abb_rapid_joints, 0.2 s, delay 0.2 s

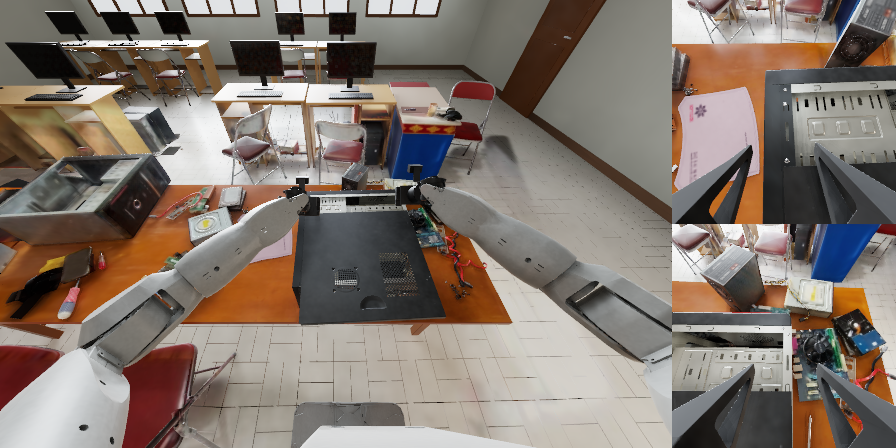R joints -49 -40 57 84 -89 -38 -43, 775 -205 228, 68 3 -73, 4 -100 -1, 73. L joints 45 37 -55 -86 92 39 -52, 744 182 195, 63 1 -78, 1 -100 -1, 73. Torso joints -227. Base. Head 0 50. Camera 158 62 784, 65 0 -76, 1 -100 0
T_ROB_R: MoveAbsJ [-48.8,-39.7,56.7,83.7,-89.2,-38.4,-42.8], vmax, fine, tool0;
T_ROB_R: g_MoveTo 72.9;
T_ROB_L: MoveAbsJ [44.7,37.1,-55.1,-85.8,92.2,38.7,-51.7], vmax, fine, tool0;
T_ROB_L: g_MoveTo 73.2;
Set_torso [-226.7];
Set_base [0.0,0.0,0.0];
Set_head [0.0,49.6];

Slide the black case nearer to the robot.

T_ROB_R: MoveAbsJ [-49.8,-38.1,57.3,78.7,-88.6,-39.1,-41.4], vmax, fine, tool0;
T_ROB_R: g_MoveTo 73.9;
T_ROB_L: MoveAbsJ [46.5,35.9,-55.1,-81.3,91.0,38.6,-50.0], vmax, fine, tool0;
T_ROB_L: g_MoveTo 74.0;
